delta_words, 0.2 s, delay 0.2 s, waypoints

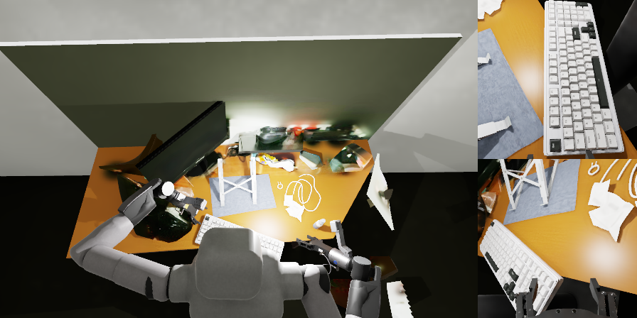R 305 1138 183, -60 62 50, 79 56 26, 70. L -169 1169 300, 52 83 -19, -34 0 -94, 70. Camera 1258, 1 89 46, 100 -1 0

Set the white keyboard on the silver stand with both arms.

R left 100 down 51 near 103 tipnear 19 cw 6 tipleft 18 L right 0 tipaway 0
